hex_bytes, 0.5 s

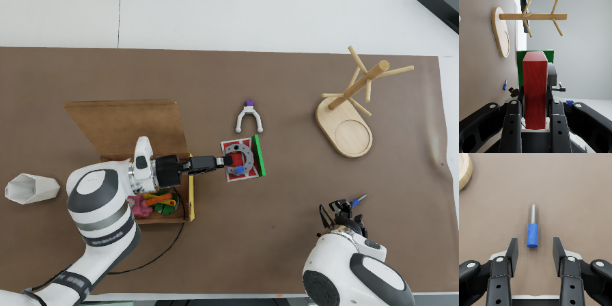R 383 697 -63, 61 71 35, 52 -3 -85, 40. L 7 562 66, 98 7 17, 7 -100 2, 28. Camera 751, 2 99 15, 100 -2 0

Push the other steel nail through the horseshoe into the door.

8028067FD7F88008188A1800800800800800800FFF
